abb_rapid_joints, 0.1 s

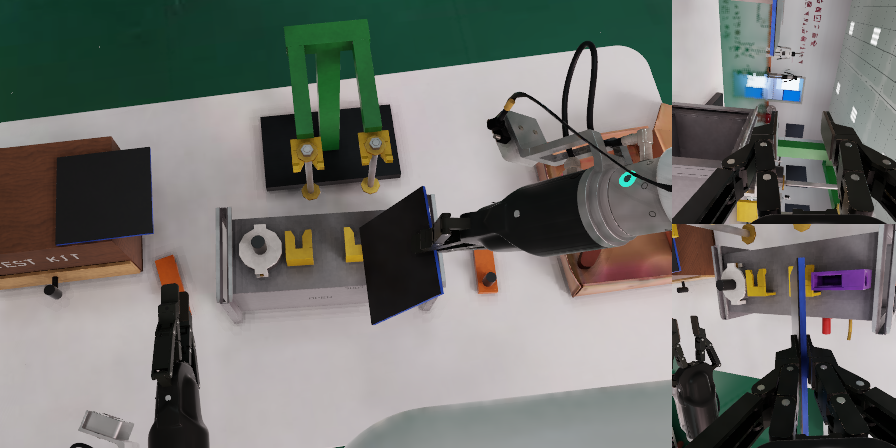R joints 113 -49 -75 71 -74 -73 120, 476 -90 278, 18 53 -83, -1 -84 -54, 5. L joints -14 77 33 -63 -47 55 24, 460 212 186, 100 4 -2, 2 9 100, 36. Camera 253 27 980, 34 -3 -94, -8 -100 0
T_ROB_R: MoveAbsJ [113.5,-48.7,-75.0,70.9,-73.9,-73.1,120.0], vmax, fine, tool0;
T_ROB_R: g_MoveTo 5.0;
T_ROB_L: MoveAbsJ [-14.1,77.1,33.5,-63.2,-47.5,55.1,24.4], vmax, fine, tool0;
T_ROB_L: g_MoveTo 35.9;

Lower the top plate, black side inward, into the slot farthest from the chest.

T_ROB_R: MoveAbsJ [126.9,-59.8,-82.3,70.6,-83.8,-81.5,132.5], vmax, fine, tool0;
T_ROB_R: g_MoveTo 0.0;
T_ROB_L: MoveAbsJ [-18.5,78.3,29.3,-60.6,-50.6,50.8,28.9], vmax, fine, tool0;
